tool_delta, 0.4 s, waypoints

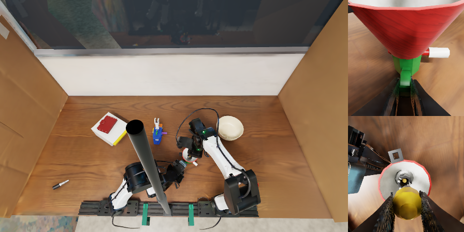R 83 871 351, -21 97 11, 24 -6 97, 34. L 43 992 315, 62 38 69, 74 1 -67, 13. Camera 1017, -1 83 55, 100 1 0

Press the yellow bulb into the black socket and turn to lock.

R504497497501502499466 L500500500500500500487
